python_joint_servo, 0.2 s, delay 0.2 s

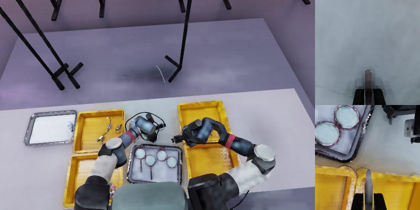R joints -45 -79 37 -123 -71 64 -138, 334 -217 194, 20 24 -95, 94 21 25, 10. L joints -81 10 -65 -32 68 57 118, 426 -17 13, 7 -16 -98, -93 -37 0, 7. Camera -34 -36 1274, 49 -2 -87, -7 -100 -1
right.servo_j([-0.792, -1.385, 0.640, -2.155, -1.240, 1.116, -2.412])
right.gripper.move(0.010)
left.servo_j([-1.413, 0.176, -1.138, -0.551, 1.182, 0.995, 2.066])
left.gripper.move(0.007)

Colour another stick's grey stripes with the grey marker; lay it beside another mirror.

right.gripper.move(0.000)
left.servo_j([-1.412, 0.191, -1.143, -0.584, 1.177, 1.012, 2.044])
left.gripper.move(0.000)
